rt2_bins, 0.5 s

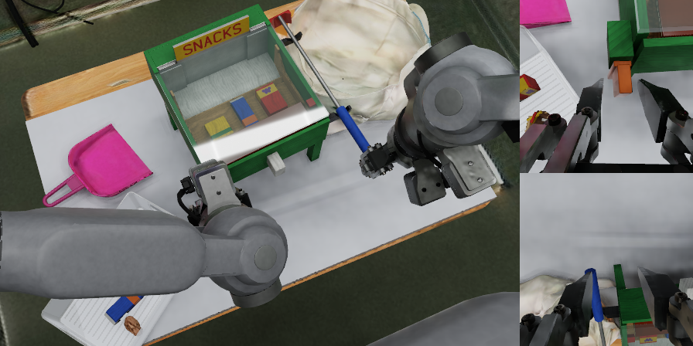R 347 -237 222, 20 2 -98, -11 99 0, 41. L 420 10 143, 56 1 -83, 2 -100 0, 30. Camera 107 48 979, 36 -14 -92, -37 -93 0

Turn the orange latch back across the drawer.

0 109 97 137 127 132 129 134 128 129 128 128 129 127 245
